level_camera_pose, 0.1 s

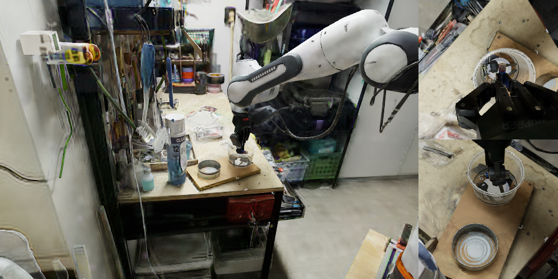R 129 486 889, 1 100 -2, -58 -1 -82, 14. Camera 561, 0 44 90, 100 -1 0
R532621472501600498442499418014

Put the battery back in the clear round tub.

R532625472500600499443500418000
